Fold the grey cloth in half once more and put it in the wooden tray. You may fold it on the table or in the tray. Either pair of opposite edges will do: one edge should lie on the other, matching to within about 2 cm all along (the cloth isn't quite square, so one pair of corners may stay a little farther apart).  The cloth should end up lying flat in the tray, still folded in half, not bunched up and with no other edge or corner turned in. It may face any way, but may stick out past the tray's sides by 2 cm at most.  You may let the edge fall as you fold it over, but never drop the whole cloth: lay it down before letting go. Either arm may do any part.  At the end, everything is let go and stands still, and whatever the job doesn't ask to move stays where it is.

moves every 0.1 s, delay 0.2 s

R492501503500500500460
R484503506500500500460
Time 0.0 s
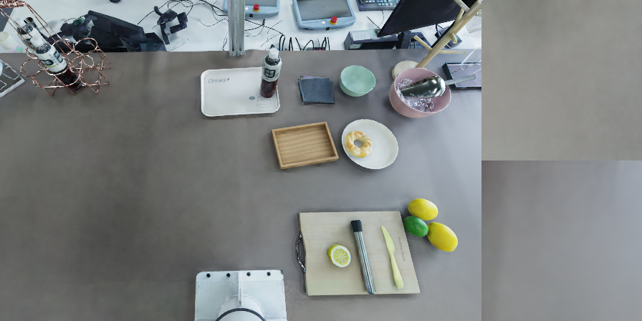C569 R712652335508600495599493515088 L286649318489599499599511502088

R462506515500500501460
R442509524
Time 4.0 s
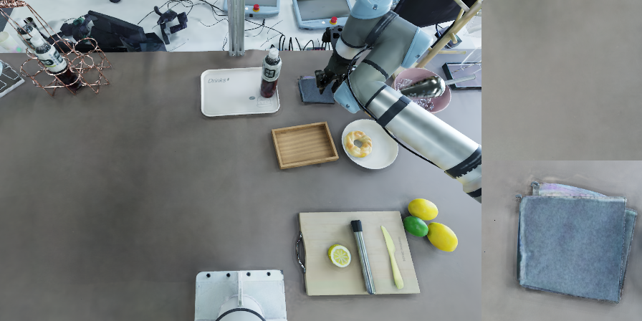C569 R572675386500600500599500513040 L286649318489599499599511502088

R458529535500506501500
R456534537500507500500
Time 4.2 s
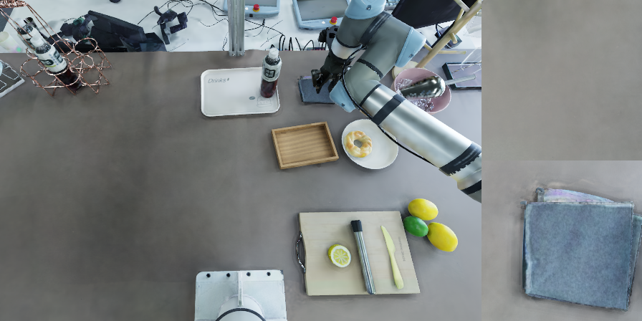C569 R568678389500600500599500511040 L286649318489599499599511502088

R455537538500507500500
R462538531500506500500
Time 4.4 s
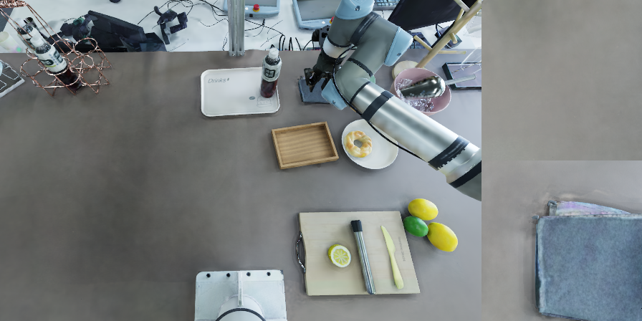C569 R562683395500600500600500508040 L286649318489599499599511502088

R470538525500504500500
R480537516
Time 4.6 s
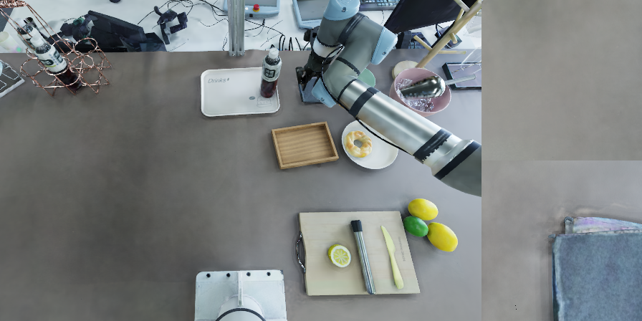C569 R558686398500600500600500506040 L286649318489599499599511502088

R488536509
R494529504
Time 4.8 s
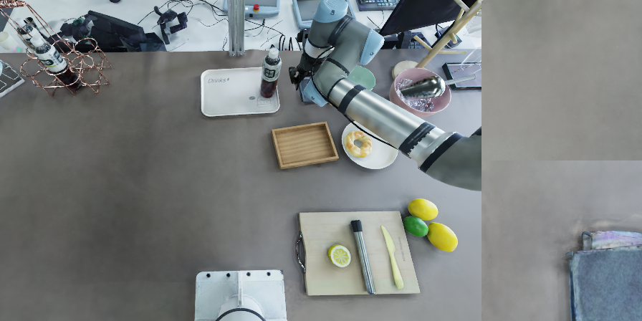C569 R554691401500600500600500504040 L286649318489599499599511502088

R497523502
R498515500
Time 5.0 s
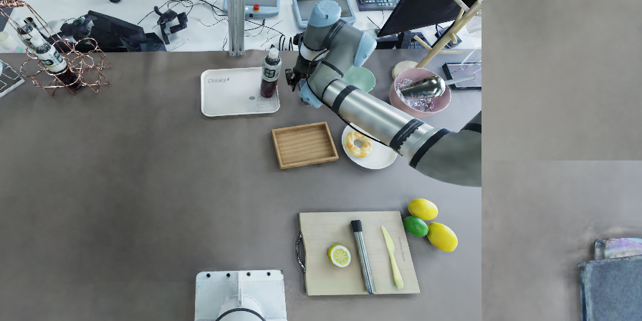C569 R553695402500600500600500504040 L286649318489599499599511502088

R499509500
R499505500
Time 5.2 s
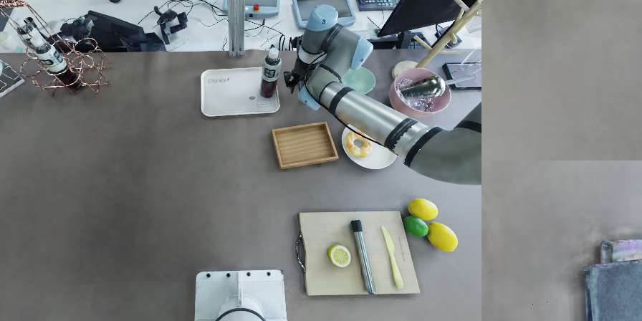C569 R553698402500600500600500504040 L286649318489599499599511502088

R500502500
hold
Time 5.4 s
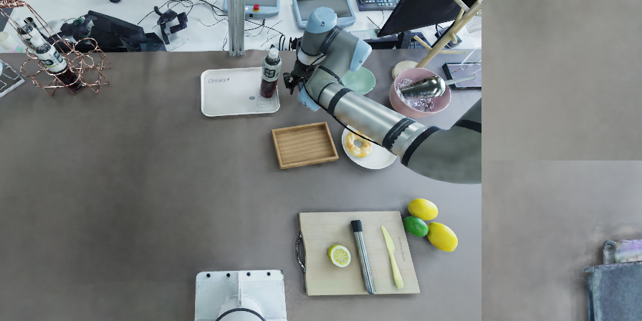C569 R553699402500600500600500504040 L286649318489599499599511502088

hold
hold
